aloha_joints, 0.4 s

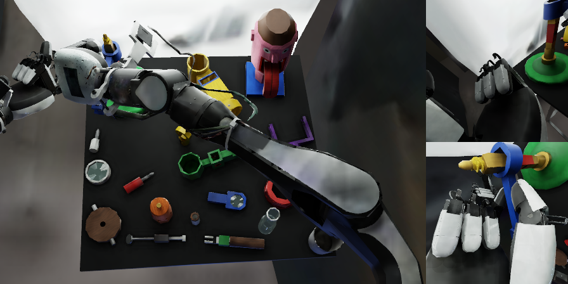R joints -5 -117 109 -139 23 14, 583 177 153, 24 -3 -97, -13 -99 -1, 10, tips 43 84 58, 44 49 63, 24 70 -1, 38 69 -17, 50 68 -32. L joints 56 -81 134 51 -52 145, 660 360 135, 95 20 22, 30 -71 -64, 97, tips 19 -127 78, 16 -4 80, 20 -72 15, 37 -71 4, 53 -69 -8. Camera 150 -3 854, 37 -2 -93, -3 -100 0
[0.972, -1.409, 2.339, 0.882, -0.908, 2.523, 1.00, 0.019, -0.127, 0.078, 0.016, -0.004, 0.080, 0.020, -0.072, 0.015, 0.037, -0.071, 0.004, 0.053, -0.069, -0.008, -0.094, -2.034, 1.907, -2.418, 0.399, 0.245, 0.11, 0.043, 0.084, 0.058, 0.044, 0.049, 0.063, 0.024, 0.070, -0.001, 0.038, 0.069, -0.017, 0.050, 0.068, -0.032]

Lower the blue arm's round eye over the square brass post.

[0.973, -1.418, 2.344, 0.882, -0.907, 2.518, 1.00, 0.019, -0.127, 0.078, 0.016, -0.004, 0.080, 0.020, -0.072, 0.015, 0.037, -0.071, 0.004, 0.053, -0.069, -0.008, -0.118, -2.047, 1.934, -2.354, 0.395, 0.179, 0.00, 0.043, 0.084, 0.058, 0.044, 0.049, 0.063, 0.024, 0.070, -0.001, 0.038, 0.069, -0.017, 0.050, 0.068, -0.032]
